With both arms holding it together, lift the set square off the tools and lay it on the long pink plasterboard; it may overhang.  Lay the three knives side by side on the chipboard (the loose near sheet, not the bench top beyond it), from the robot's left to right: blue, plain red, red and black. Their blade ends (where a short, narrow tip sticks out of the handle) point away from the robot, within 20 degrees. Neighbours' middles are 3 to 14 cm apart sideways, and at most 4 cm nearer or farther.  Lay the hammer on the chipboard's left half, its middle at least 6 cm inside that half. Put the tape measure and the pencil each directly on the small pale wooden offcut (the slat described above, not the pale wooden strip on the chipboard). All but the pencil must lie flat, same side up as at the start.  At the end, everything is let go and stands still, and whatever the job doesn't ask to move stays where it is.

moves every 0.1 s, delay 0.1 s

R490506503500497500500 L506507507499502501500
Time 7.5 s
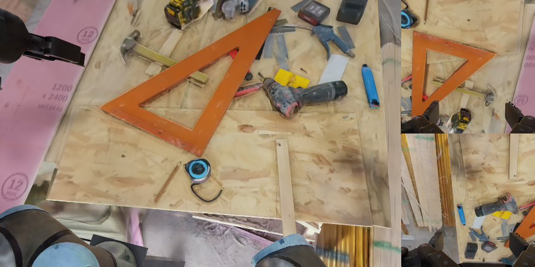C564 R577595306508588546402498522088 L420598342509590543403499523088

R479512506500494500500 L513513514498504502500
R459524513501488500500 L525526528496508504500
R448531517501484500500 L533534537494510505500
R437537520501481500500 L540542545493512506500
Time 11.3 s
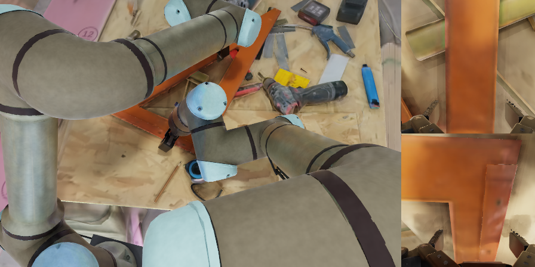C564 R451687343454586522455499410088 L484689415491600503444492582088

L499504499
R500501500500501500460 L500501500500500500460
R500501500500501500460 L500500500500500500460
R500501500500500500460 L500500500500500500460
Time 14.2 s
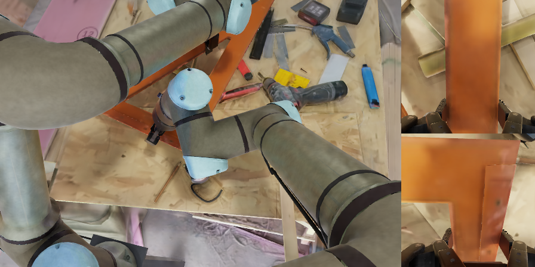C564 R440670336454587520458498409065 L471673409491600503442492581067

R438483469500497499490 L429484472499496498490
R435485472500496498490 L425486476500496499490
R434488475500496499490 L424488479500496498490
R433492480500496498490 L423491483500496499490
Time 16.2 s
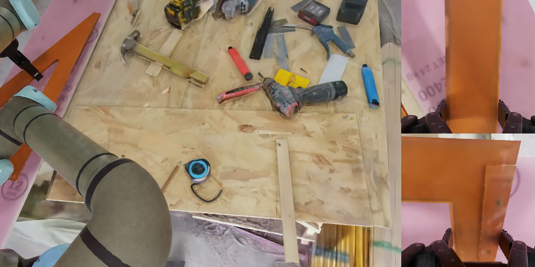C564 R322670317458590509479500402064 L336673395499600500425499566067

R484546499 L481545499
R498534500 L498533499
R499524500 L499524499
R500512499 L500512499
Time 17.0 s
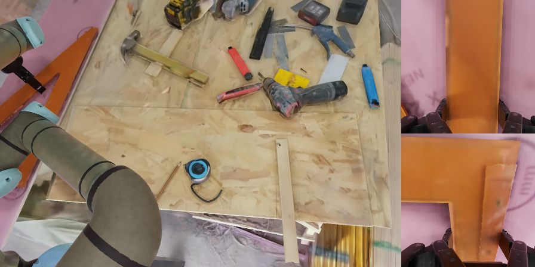C564 R315686316459591508480500402064 L329688395500600500424500564067

R500503499 L500503499
R500502499 L500502499
hold
hold
R500501500500500500523 L500502500500500500521
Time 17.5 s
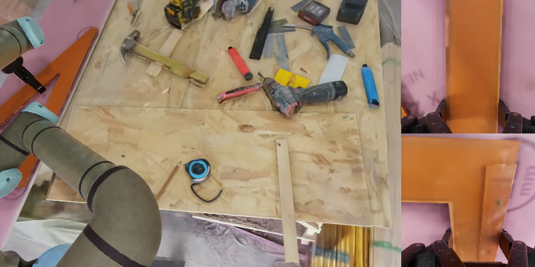C564 R315686316459591508480500402064 L329689395500600500424500564067

R500501500500500500523 L500501500500500500521
R501488500500500500523 L500489500500500500521
R502475500500500500515 L500477500500500500514
R518456499500505499500 L510457504501490500500
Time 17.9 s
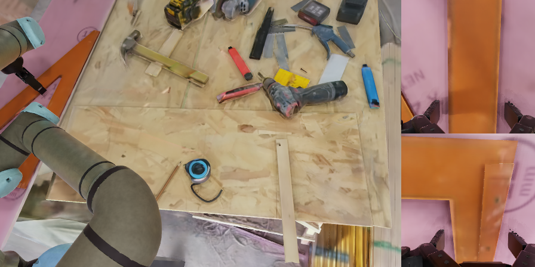C564 R316684316460591507480499402087 L329686394500600499423501564087

R532444500499510499500 L520446507501480500500
R558457499498514498500 L544453513501469500483
R570474499498514499500 L558468516500465500483
R581490497498514499500 L572485519500464500484
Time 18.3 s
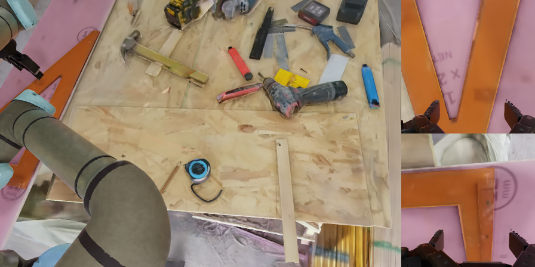C564 R329671315462592510469498405087 L338672397500600500409500542078

R580490498498514499500 L573490518500466500500
R580493498498514498500 L574494518501467500500
R580493498498514498500 L573493519501467501500
R580494497498514498500 L573494519501466500500
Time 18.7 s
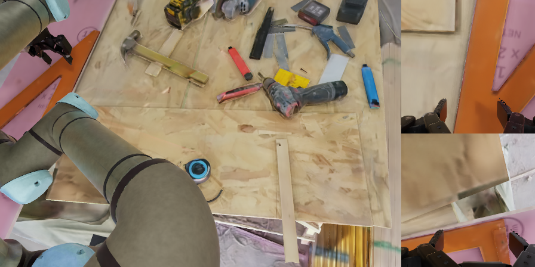C564 R358670314467593514453496412087 L364669404500600499400500500070

R580493497498514498500 L574493519500467500500
R580494498499514498500 L574493519500467500500
R580494498499514498500 L574493520500467500500
R580495498498513499500 L574495519500467500500
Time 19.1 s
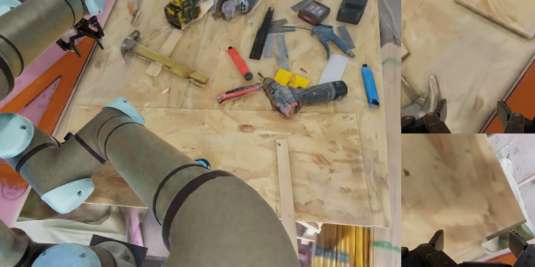C564 R387669313473595517438496421087 L390667410500600499409500459070

R580494497498513499500 L574495519501467500500
R580495497498513499500 L570495518500469500500
R580495497498514498500 L566496517500470500500
R580495497498514498500 L550497513500477500500
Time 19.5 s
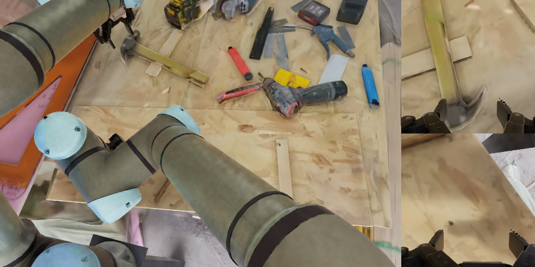C564 R416668312477596518426495433087 L416665417500600499432500426070

R581495497498514498500 L538498509501483500500
R581496497498514498500 L517499505500493500500
R581496497498514498500 L508499503
R577496497498513498500
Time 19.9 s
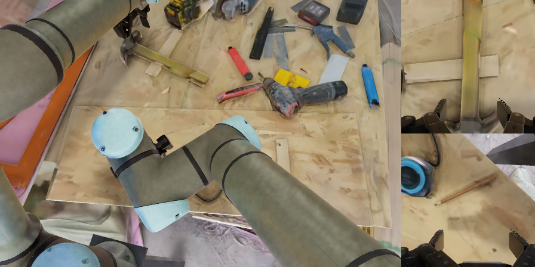C564 R445667311483597518416496447087 L428665420500600500448500415070

R574496496498512498500
R556497498499509498500
R541498498499507499500
R519499500500503499500
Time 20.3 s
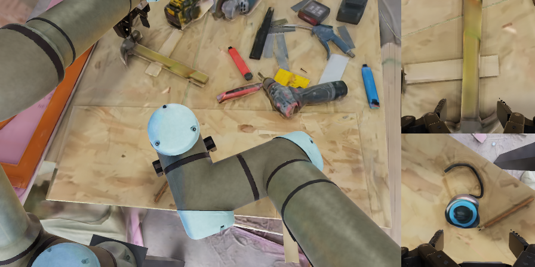C564 R471666310489598518409497460087 L428665420500600499447500415070

R509499500
hold
hold
hold
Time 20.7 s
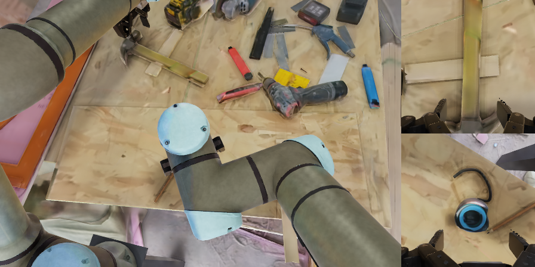C564 R473666310489598518408497461087 L428665420500600499447500415070

L499511500
L498522499
L497543498
L497554498
L497553498
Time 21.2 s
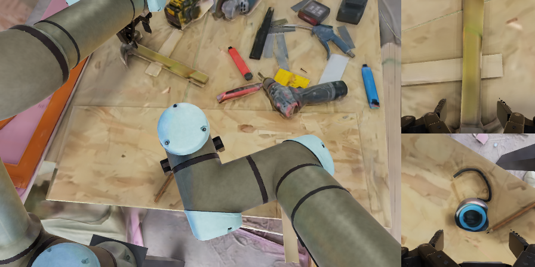C564 R473666310489598518408497461087 L427677420500600500447500415070

L498542499
L499527499
L500519499
L499509498
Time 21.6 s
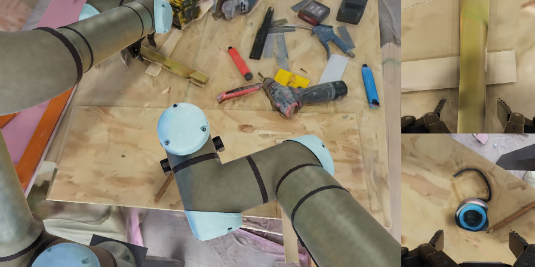C564 R473666310489598518408497461087 L427688420500600500447500415070

L499504499
L500501499500501501460
L500501499500501500460
L500501499500500500460
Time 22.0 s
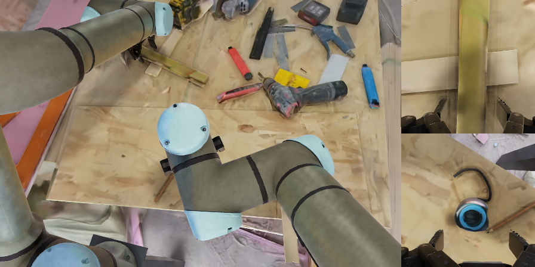C564 R473666310489598518408497461087 L427689420500600500447500415060

L499501499500500500460
L499500499500500501460
L499500499500500501460
L499488499500500500460
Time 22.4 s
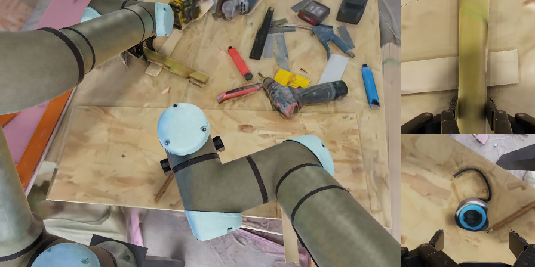C564 R473666310489598518408497461087 L427689420500600500447500415041

L499476499
L500467500
L501466502
L501478501
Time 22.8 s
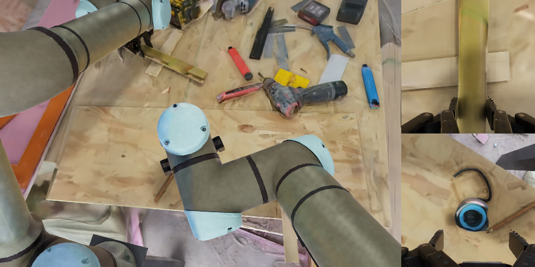C564 R473666310489598518408497461087 L426681420500600499447499415041

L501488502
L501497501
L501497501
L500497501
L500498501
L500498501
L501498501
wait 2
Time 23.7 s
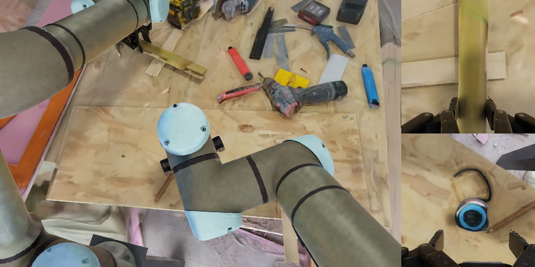C564 R473666310489598518408497461087 L427678420500600500447500415041

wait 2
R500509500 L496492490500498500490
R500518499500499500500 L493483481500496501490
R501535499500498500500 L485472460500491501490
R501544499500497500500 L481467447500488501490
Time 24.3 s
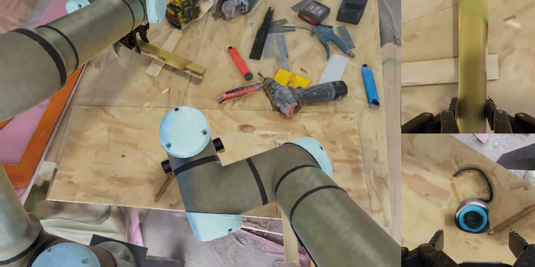C564 R473670311489598519408497460087 L425674416500600500450500414041

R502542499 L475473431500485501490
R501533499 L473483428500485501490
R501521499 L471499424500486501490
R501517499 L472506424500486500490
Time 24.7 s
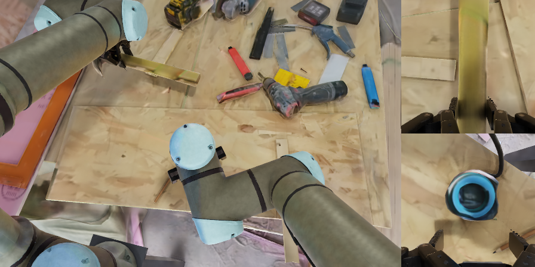C564 R473684311489598519409498458087 L416666389498600500467500405041

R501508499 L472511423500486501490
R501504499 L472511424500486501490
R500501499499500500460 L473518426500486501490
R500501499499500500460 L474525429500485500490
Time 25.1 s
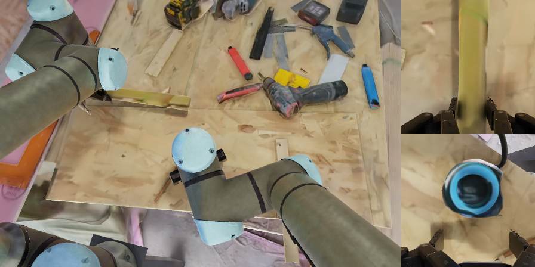C564 R473686310489598519409497458086 L406670361497600500484499401041

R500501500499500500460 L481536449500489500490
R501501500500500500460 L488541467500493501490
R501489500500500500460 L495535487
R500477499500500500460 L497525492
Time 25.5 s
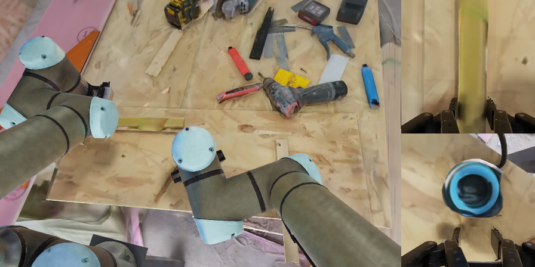C564 R473685310489598518409497458036 L401681348497600500494500400041

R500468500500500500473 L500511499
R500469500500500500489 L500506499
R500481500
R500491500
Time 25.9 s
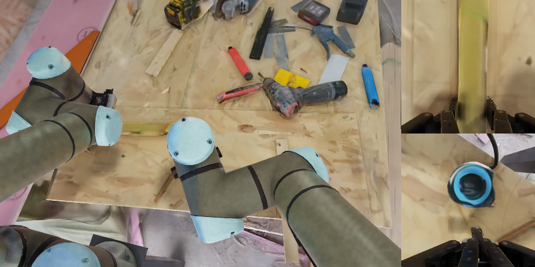C564 R473675310489598518409497458000 L401685347497600500495500400041

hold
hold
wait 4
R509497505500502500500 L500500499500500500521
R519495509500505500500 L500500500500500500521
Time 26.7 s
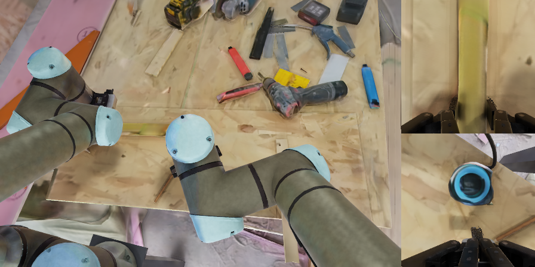C564 R474675310489598518409497458000 L401685347497600499495499400041

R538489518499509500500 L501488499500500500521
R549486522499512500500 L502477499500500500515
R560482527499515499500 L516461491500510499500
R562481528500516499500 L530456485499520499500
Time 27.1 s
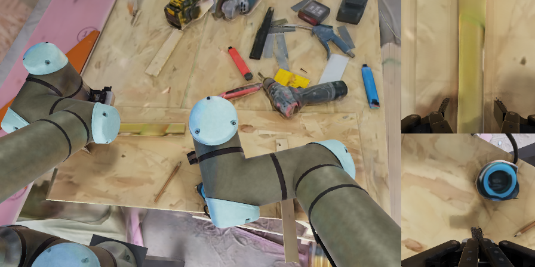C564 R489670318492598518404497471000 L402679346497600499493499400062

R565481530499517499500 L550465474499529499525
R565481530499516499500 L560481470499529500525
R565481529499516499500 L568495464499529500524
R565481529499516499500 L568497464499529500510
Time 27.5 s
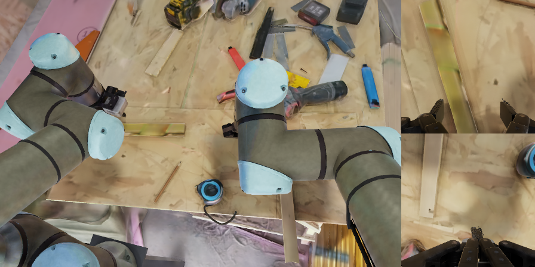C564 R510664327496598518401498489000 L419669338497600499462498407082

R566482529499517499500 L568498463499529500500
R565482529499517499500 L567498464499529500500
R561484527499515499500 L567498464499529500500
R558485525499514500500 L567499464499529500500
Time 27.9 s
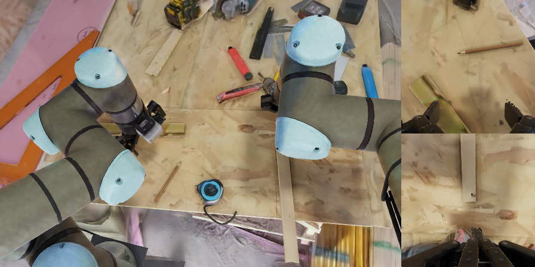C564 R536657339502598518401499512000 L447668324497600499429497430087

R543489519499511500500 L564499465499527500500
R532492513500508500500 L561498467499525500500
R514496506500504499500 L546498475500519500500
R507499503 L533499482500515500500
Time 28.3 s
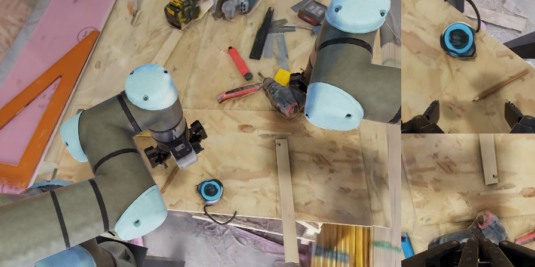C564 R548653345504599517403500522000 L469668312497600499410497456087

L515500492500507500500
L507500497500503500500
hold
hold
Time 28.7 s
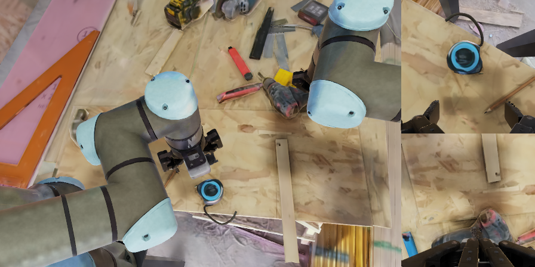C564 R548653345504599517403500523000 L473668310497600500408497461087

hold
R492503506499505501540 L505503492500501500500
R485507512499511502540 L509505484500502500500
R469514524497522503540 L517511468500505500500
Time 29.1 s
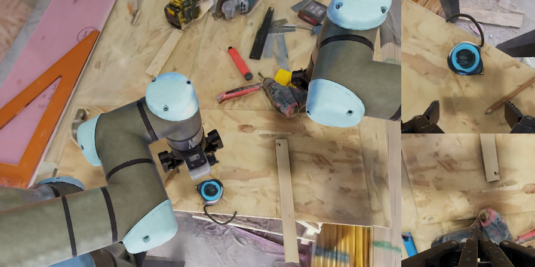C564 R546654347504599516404499528016 L475668308497600500408497462087

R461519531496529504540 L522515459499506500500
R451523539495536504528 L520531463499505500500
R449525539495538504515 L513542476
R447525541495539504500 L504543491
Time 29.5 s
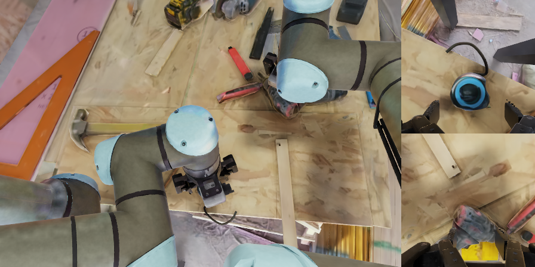C564 R530662359505599509423498564057 L481678296497600499406497467087

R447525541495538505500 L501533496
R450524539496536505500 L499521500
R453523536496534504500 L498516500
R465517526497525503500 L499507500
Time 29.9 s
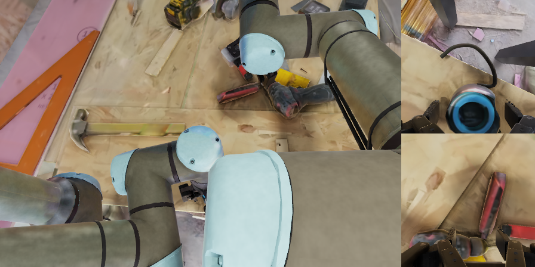C564 R514669372502600503455498589057 L482686295497600499406497467087

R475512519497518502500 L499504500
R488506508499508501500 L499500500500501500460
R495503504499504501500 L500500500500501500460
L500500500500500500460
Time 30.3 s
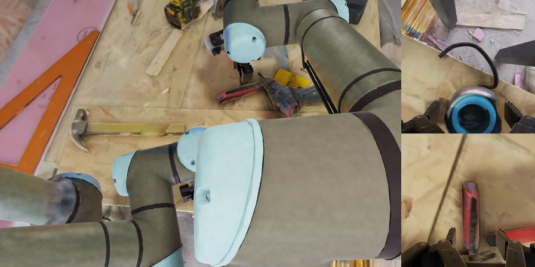C564 R506673379500600500475500597057 L482688295497600499405497468077

L500501500500500500460
L499501500500500500460
L500500500500500500460
L499500500500500500460
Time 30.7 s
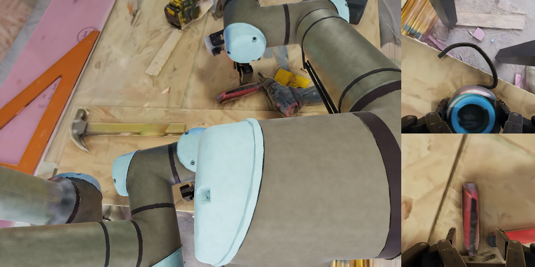C564 R506673378499600500475500597057 L482688295497600499405497468067

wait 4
L500501500
hold
L500488500
L500476500
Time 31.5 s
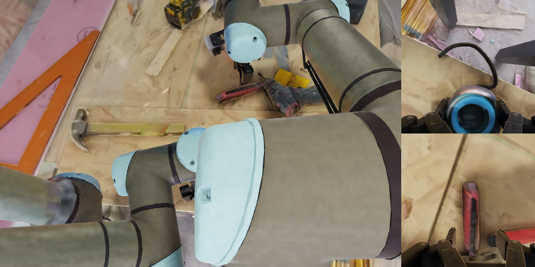C564 R506673378499600500475500597057 L481687295497600499405497468067

L501467500
L502469500
L502481500
L502491500
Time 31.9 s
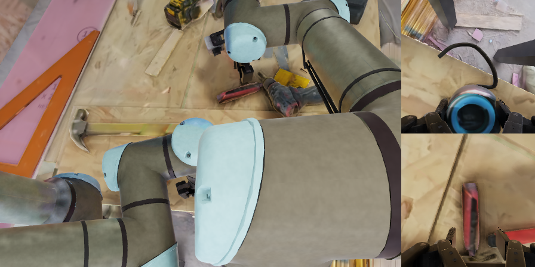C564 R506673378499600500475500597057 L481677295497600499405497468067

hold
hold
R499510498500499500500 L496496511500502500490
R498519497500497500500 L492493523500505500490
R497535496500496500500 L483490545500509500490
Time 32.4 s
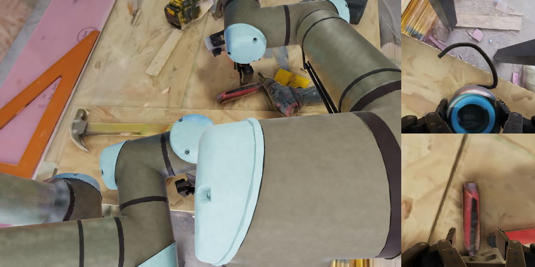C564 R506676378499600500474500597057 L480676298497600499405497470067

R497543496500496500500 L478490559500512499490
R498542497 L472491571500513499490
R498533499 L471494573500514499490
R499521500 L471497574500514500490
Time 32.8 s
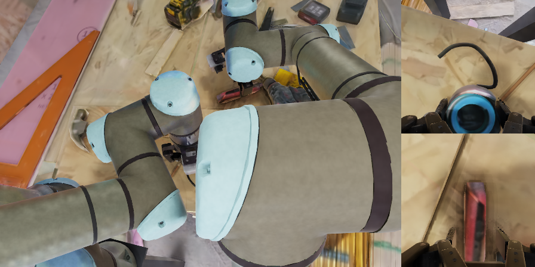C564 R505688377499600500471500596057 L472673318498600500401498483067

R499515500 L471499575500514500490
R499507500 L471500575500514500490
R499503500 L470501575500514499490
R499501499500500499460 L470501575500514499490
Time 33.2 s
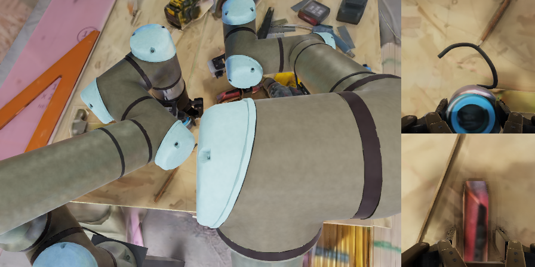C564 R505693377499600500471500596057 L460672348498600500400498503067

R499501499500500499460 L471501575500514499490
R499501500500500500460 L471500575500514500490
R500501500500500500462 L471501574500515500490
R500488500500500500467 L470501574500514500490
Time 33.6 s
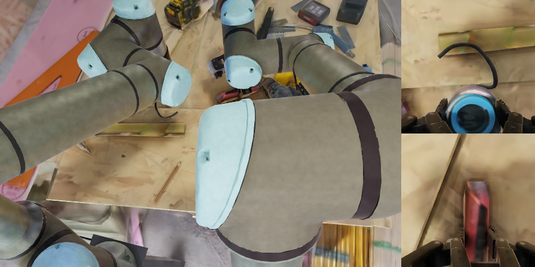C564 R505693377499600500471500596033 L449672375499600500402499520067

R500476500500500500467 L470501575500514499490
R500467501500500500467 L471508573499515499490
R500467501 L472516571499516499490
R501479501 L479530550499512500490
